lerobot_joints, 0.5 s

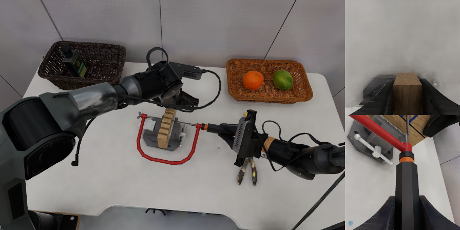R joints -5 99 -22 -65 -55 -36, 299 -162 110, 54 71 -45, 70 -9 70, 24. L joints -44 122 -94 15 52 -44, 378 0 121, 34 -4 -94, -15 -99 -1, 26. Camera -1 -30 699, 50 4 -86, 8 -100 0
{"right_j1.pos": -5.4, "right_j2.pos": 99.4, "right_j3.pos": -21.7, "right_j4.pos": -64.8, "right_j5.pos": -55.1, "right_j6.pos": -36.5, "right_grip.pos": 24, "left_j1.pos": -44.1, "left_j2.pos": 122.0, "left_j3.pos": -94.3, "left_j4.pos": 15.2, "left_j5.pos": 52.2, "left_j6.pos": -43.7, "left_grip.pos": 26}

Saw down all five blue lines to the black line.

{"right_j1.pos": 4.4, "right_j2.pos": 100.7, "right_j3.pos": -21.6, "right_j4.pos": -53.7, "right_j5.pos": -53.0, "right_j6.pos": -39.1, "right_grip.pos": 0, "left_j1.pos": -44.1, "left_j2.pos": 122.0, "left_j3.pos": -94.3, "left_j4.pos": 15.2, "left_j5.pos": 52.2, "left_j6.pos": -43.7, "left_grip.pos": 0}
